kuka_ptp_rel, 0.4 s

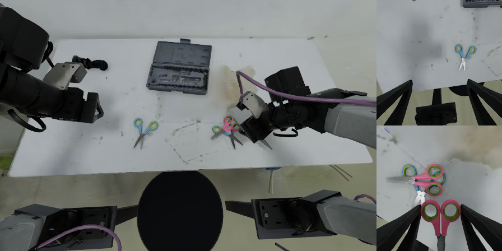R joints 16 81 41 -32 -6 -21, 263 -219 61, 26 19 -95, 60 -80 1, 62. L joints -12 76 66 -65 -1 -4, 264 254 183, 26 -4 -97, -14 -99 1, 90. Camera 57 0 548, 40 -3 -92, -4 -100 2

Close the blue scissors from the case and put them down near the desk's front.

R: PTP_REL {A1 -10.40, A2 -2.58, A3 -1.76, A4 -1.95, A5 -2.06, A6 -6.42}
R: GRIP(21.1)
L: PTP_REL {A1 -6.05, A2 4.84, A3 -3.74, A4 4.87, A5 -0.37, A6 -4.64}
